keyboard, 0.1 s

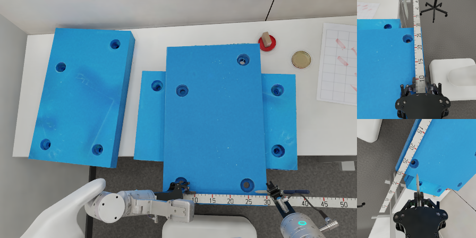R 158 628 -59, 0 95 33, -51 -28 81, 8. L -47 736 -84, 69 72 -1, -2 0 -100, 24. Camera 894, -11 98 19, 99 11 0

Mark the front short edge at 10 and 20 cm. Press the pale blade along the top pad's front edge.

R> x8 L> x24
